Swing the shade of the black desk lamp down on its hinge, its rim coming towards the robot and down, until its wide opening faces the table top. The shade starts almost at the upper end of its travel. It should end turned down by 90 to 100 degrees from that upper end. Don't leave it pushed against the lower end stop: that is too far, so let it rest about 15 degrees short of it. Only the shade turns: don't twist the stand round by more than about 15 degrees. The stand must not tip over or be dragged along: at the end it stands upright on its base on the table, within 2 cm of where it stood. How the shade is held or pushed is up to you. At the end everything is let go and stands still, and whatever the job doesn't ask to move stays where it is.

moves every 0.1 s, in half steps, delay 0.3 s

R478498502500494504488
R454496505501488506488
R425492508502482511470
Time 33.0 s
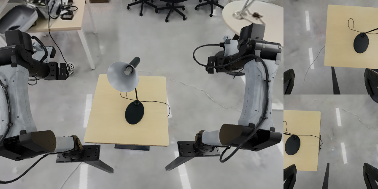C559 R585629365499586552600499503098 L408632356500588548600499502098

R412488510504480514475
R407486510503480517488
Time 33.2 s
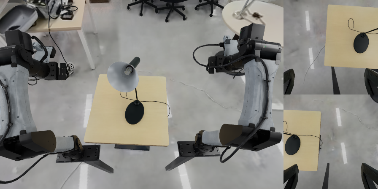C559 R583629365498586552600500505087 L408632356500588548600499502098

R434486508504488514500
R432482511505488516476
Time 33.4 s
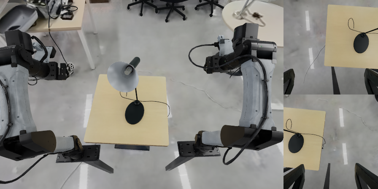C559 R578629365494586551599501510068 L408632356500588548600499502098

R422478515508484516476
R406474518509480518489
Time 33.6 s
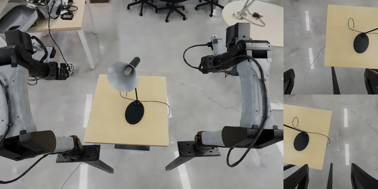C559 R572629366489586550599504516062 L408632356500588548600499502098

R431476514507486515500
R432476511507488515477
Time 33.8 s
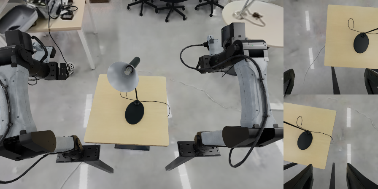C559 R567629366485586549598506519044 L408632356500588548600499502098

R421476513508486516477
R405474514509480518489
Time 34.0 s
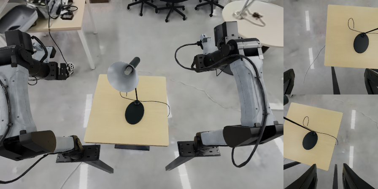C559 R560629367479585549596509525039 L408632356500588548600499502098

R431478510507486515500
R431478510505486516484
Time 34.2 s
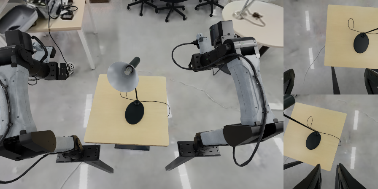C559 R555628367476584548595511528022 L408632356500588548600499502098

R420474511506484517484
R402474513507480519500
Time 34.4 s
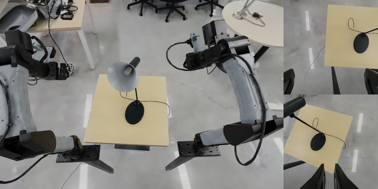C559 R547628368470583547593514535016 L408632356500588548600499502098

R428478509505486516500
R430478508505486516500
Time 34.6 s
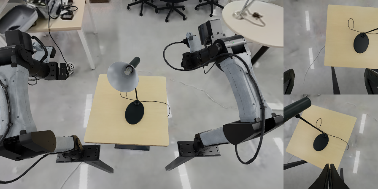C559 R544627369467582547592515537002 L408632356500588548600499502098

R421474509506484517500
R403474510506480517500
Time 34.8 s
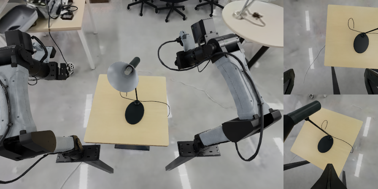C559 R537627370462581546589518542000 L408632356500588548600499502098

R428480505504486514500
R429480506502486515500
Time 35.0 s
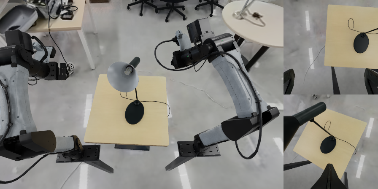C559 R533627371459579545587520545000 L408632356500588548600499502098

R424474507505484516500
R415474507506482517500
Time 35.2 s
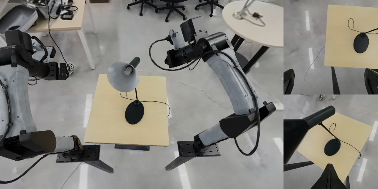C559 R526627372455578543584522550000 L408632356500588548600499502098

R425480504502484515500
R438480503502488515500
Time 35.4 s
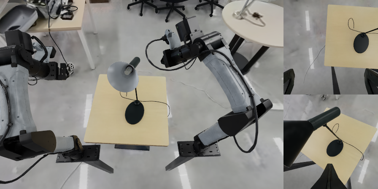C559 R521626372452577542582523552000 L408632356500588548600499502098

R445476503504488514500
R452476502503490512500
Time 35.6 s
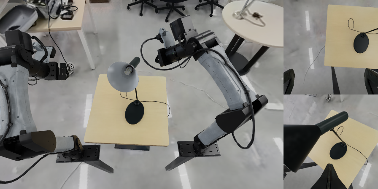C559 R515626373448575540579525556000 L408632356500588548600499502098

R456476501505490511500
R461478501505492511500
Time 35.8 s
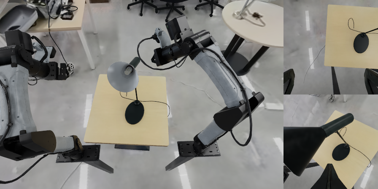C559 R511626374446574539577526558000 L408632356500588548600499502098

R465478500504492510500
R467478499504492510500
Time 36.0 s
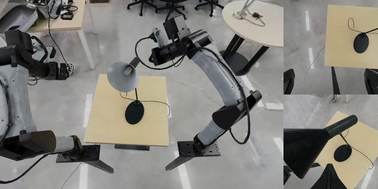C559 R509626374444574538576527559000 L408632356500588548600499502098

R465480500504492510500
R467480499504492510500
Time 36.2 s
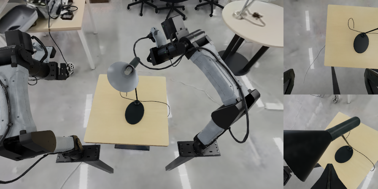C559 R507626374443573537575528560000 L408632356500588548600499502098

R473480498504494510500
R478478499502496508500
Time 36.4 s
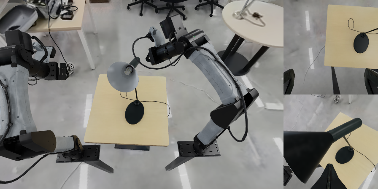C559 R506626374442573537574528561000 L408632356500588548600499502098

R482478497502496508500
R483480496502496508500
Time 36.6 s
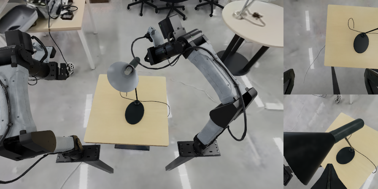C559 R504626374441572536573529562000 L408632356500588548600499502098

R485484495501496506500
R485484495501496506500
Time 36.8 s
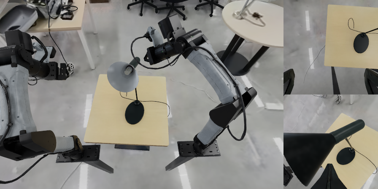C559 R504625375441572536573529562000 L408632356500588548600499502098

R486484497503496505500
R490490499
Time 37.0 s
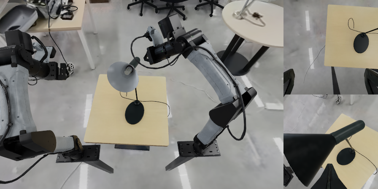C559 R504625375440572536573529562000 L408632356500588548600499502098

R494496501
hold
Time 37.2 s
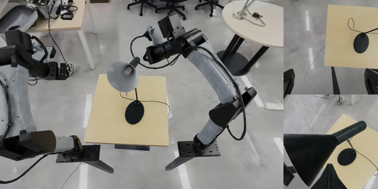C559 R503624374439571536572530563000 L408632356500588548600499502098

hold
hold
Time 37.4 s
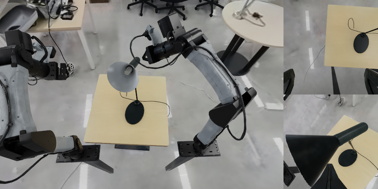C559 R502623374438570536571530564000 L408632356500588548600499502098

hold
R475496501
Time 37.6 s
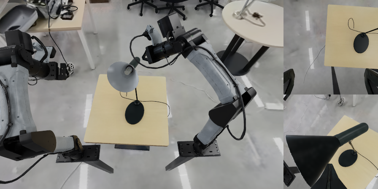C559 R502623374438570536571530564000 L408632356500588548600499502098

R449494505
R429504504
R426518506500506496500
R445518506501510494500
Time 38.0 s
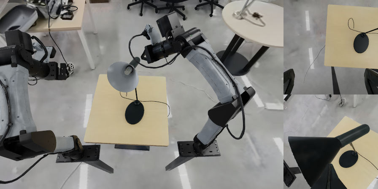C559 R499622374437569535569530565000 L408632356500588548600499502098

R457524503502510496500
R467530499505512497500
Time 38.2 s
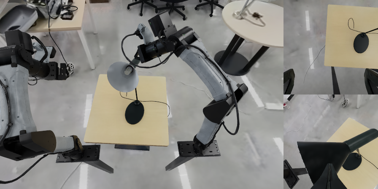C559 R491622374435569533568531567000 L408632356500588548600499502098

R476546487502510496500
R487568475496510490500
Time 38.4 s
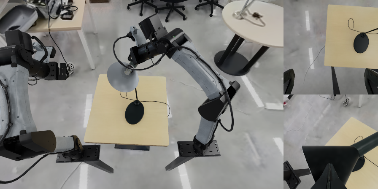C559 R485624373436569533568531567000 L408632356500588548600499502098

R501574464501510490500
R505570450506508491500
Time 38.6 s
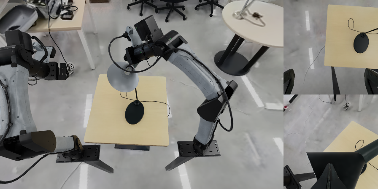C559 R480625373434566536568530567000 L408632356500588548600499502098

R512556455505506492500
R516562462505508490500
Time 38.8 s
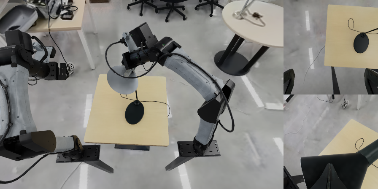C559 R478631372436568537569529566000 L408632356500588548600499502098

R517572466508508490500
R516586462509508488500
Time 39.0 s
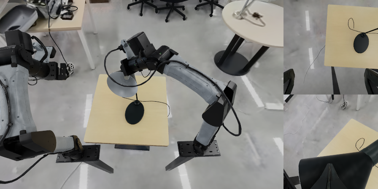C559 R476636368437567539570528566000 L408632356500588548600499502098

R518596465509508485500
R522600470510510487500
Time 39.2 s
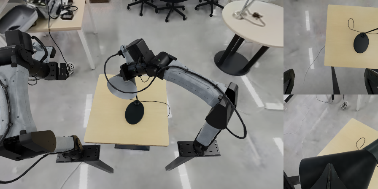C559 R476639365436566540570527567000 L408632356500588548600499502098

R525600475510510487500
R530602479511510484500
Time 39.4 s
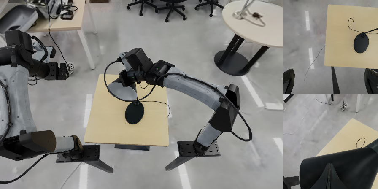C559 R475645362437565542570524567000 L408632356500588548600499502098

R531602486511512484500
R533600489513512483500
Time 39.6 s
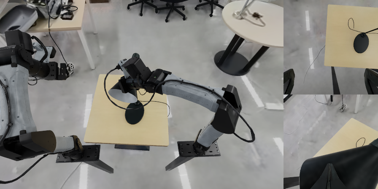C559 R474652359437564545570521568000 L408632356500588548600499502098

R534604493513512483500
R533612496513512483500
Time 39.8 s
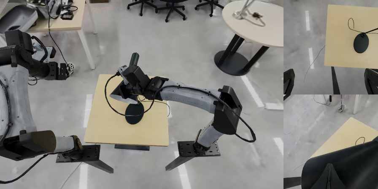C559 R473659357438563547571519568000 L408632356500588548600499502098

R534622498511510479500
R537628503509510476500
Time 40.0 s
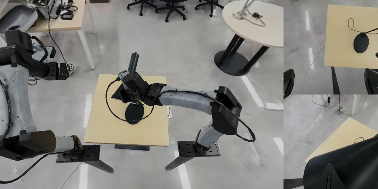C559 R473664356439561550572516568000 L408632356500588548600499502098

R539620506509508476500
R539604509507506477500
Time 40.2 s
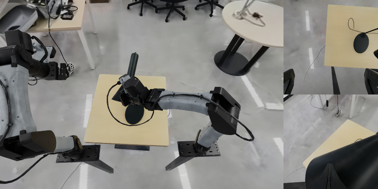C559 R473669356439558554573514567000 L408632356500588548600499502098

R537590507508506479500
R536576506506506480500
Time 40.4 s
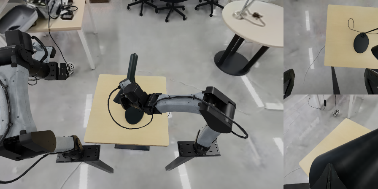C559 R473677356441558556574512566000 L408632356500588548600499502098

R536568506506506480500
R536562506505504481500
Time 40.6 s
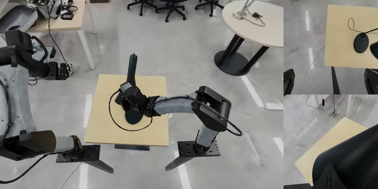C559 R474682357442558557575510566000 L408632356500588548600499502098

R536558506505504481500
R536556506503504482500
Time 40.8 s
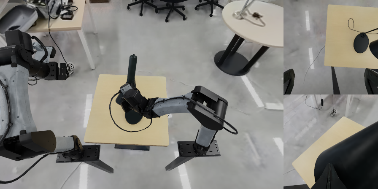C559 R474686357443558559575508566000 L408632356500588548600499502098

R537554507504504483500
R539554509504506483500
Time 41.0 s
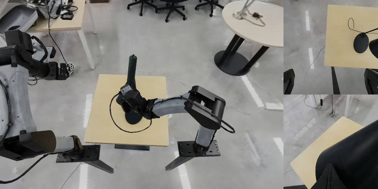C559 R474688357443557559575507566000 L408632356500588548600499502098

R539552509503506482500
R540546508503506482500
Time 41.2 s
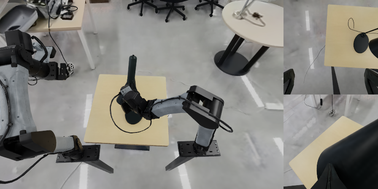C559 R474689358443557559575506566000 L408632356500588548600499502098

R539538506502506485500
R537536507502506485500
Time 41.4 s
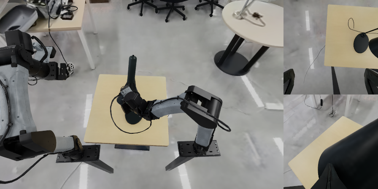C559 R474691358443557559575506566000 L408632356500588548600499502098

R537534507502506485500
R536534506502506485500
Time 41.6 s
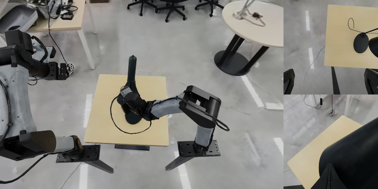C559 R474692358443557559575505566000 L408632356500588548600499502098

R532528506502506487500
R521518508502504492500
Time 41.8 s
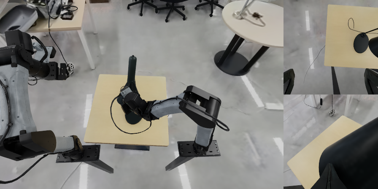C559 R474692358444557559575505566000 L408632356500588548600499502098

R514506508501504494500
R509502506
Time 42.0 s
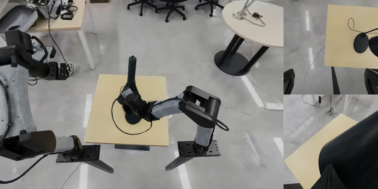C559 R476694357446559560575502566000 L408632356500588548600499502098

R506500506
R502498503
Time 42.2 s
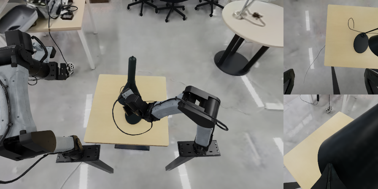C559 R478696357447560560576500566000 L408632356500588548600499502098

hold
hold
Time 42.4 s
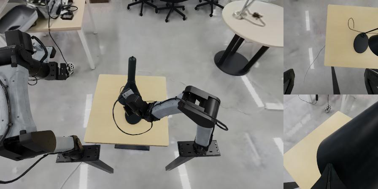C559 R478696358448560561576499565000 L408632356500588548600499502098

hold
hold
